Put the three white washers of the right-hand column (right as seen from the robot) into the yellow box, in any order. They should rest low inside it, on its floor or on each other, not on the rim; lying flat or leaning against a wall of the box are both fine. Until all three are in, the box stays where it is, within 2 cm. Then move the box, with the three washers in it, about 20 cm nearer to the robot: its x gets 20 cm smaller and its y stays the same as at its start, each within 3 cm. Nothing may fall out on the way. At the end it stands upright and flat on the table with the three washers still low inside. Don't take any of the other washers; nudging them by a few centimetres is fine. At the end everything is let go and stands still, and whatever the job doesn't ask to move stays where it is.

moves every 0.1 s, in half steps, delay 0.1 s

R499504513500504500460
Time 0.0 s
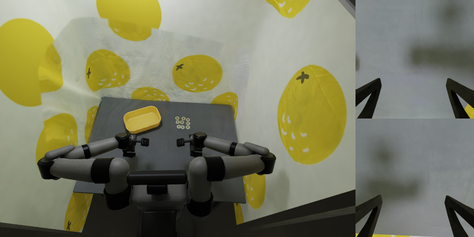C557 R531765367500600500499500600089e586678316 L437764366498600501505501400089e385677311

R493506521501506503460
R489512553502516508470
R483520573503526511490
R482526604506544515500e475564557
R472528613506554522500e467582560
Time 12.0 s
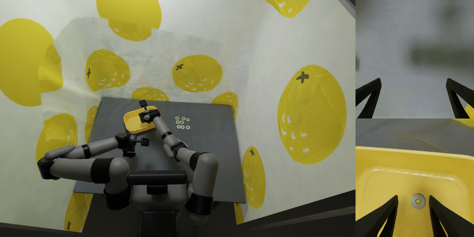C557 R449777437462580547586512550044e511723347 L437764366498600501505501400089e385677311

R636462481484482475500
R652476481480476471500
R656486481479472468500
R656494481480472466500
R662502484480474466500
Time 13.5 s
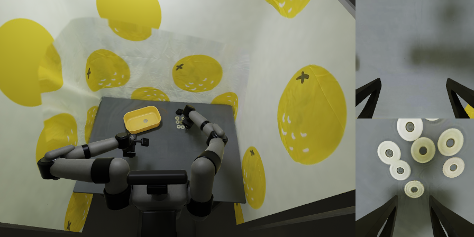C557 R525789423494600503559501581044e550701350 L437764366498600501505501400089e385677311

R497498505
R502500505
R503500506
R503500506
hold
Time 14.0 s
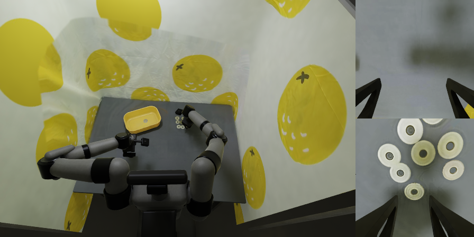C557 R525789423494600504559500581044e550702350 L437764366498600501505501400089e385677311

hold
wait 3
R500510500
R500520500
R499526497
R497524496
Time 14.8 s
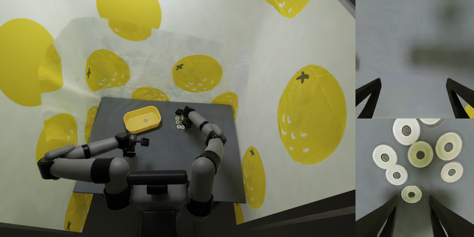C557 R525792424495600505559499581044e549703350 L437764366498600501505501400089e385677311

R498516499
R498510499
R498506499
R499506497
R499506497
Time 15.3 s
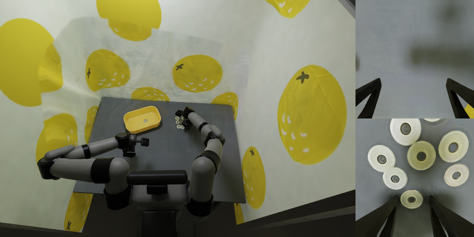C557 R525793424495600505559499581044e548704350 L437764366498600501505501400089e385677311

R499506497
R499506497
R499506497
R499506497
R497506496
R497506496
R499506497
R499506497
R497506496
R499506497
R497504496498498499492
R497502496498498499492
R499502497500498500485
R503500495500500500485
R503500495498500499485
R505500496498502499485
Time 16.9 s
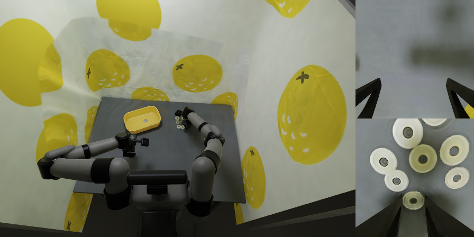C557 R524793424494600505558499581031e548704350 L437764366498600501505501400089e385677311

R505498496497502501492
R505498496497502501492
R505498496498500499492
R505498496
R504498497
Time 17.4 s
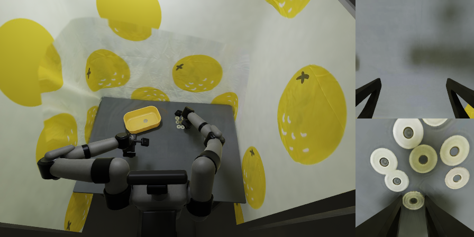C557 R524793424495600505558499582031e548704350 L437764366498600501505501400089e385677311

R505500498
R504500497
hold
R505500498
R503500499
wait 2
R495486502
R490472501
R457450508503504506490
R424430518508508511490
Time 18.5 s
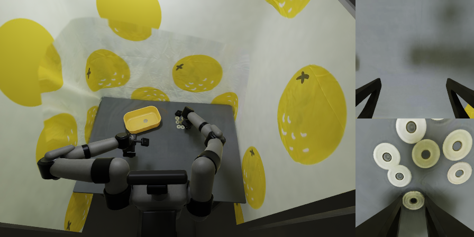C557 R523790422494600503560501580031e547704350 L437764366498600501505501400089e385677311

R390426526513514518490
R363430529517516523490
R346446527520518529490
R345466515518522533490
R347482512517526535490
